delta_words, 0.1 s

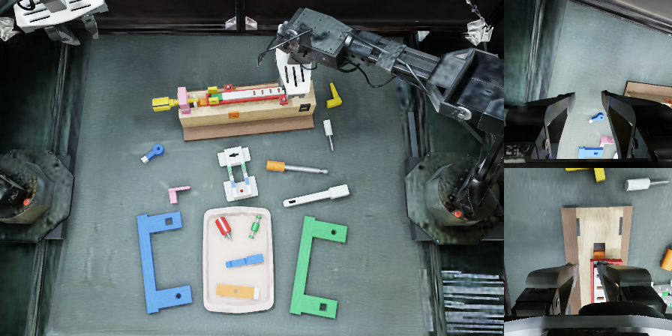R 84 882 422, 0 100 1, 9 1 -100, 20. L -313 765 456, 6 99 9, 96 -8 27, 29. Camera 993, 1 97 25, 100 -1 0

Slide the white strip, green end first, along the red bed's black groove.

R right 11 up 1 away 1 tipaway 0 close 1 L right 0 tipaway 0 open 1
